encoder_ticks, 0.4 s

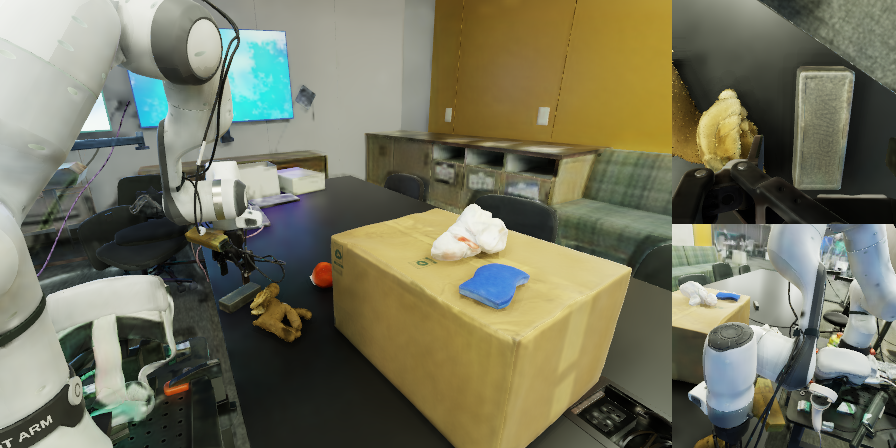R joints 24 35 31 -123 -34 153 46, 289 472 89, -2 3 -100, -56 83 3, 88. Camera 242 -427 560, 36 87 -35, 92 -39 -4
2324,2448,2400,648,1663,3792,2575,88

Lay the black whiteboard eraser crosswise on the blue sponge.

2369,2485,2372,701,1645,3769,2597,89
